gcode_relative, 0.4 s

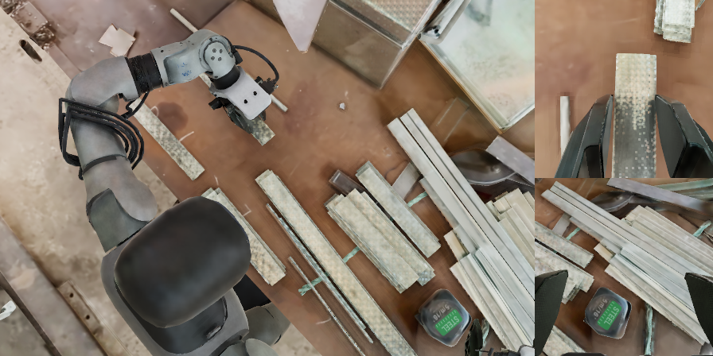R 310 -338 220, 67 43 -60, 51 -86 -4, 82. L 259 164 61, -1 -64 -77, -100 -3 3, 30. Camera 103 -61 1090, 11 13 -99, 77 -64 0

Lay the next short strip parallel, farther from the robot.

T1 G91 G1 X0.0 Y0.0 Z0.0 A0.0 B0.0 C0.0 S81.8
T2 G91 G1 X3.3 Y23.3 Z-36.2 A-0.3 B-0.1 C0.9 S18.4
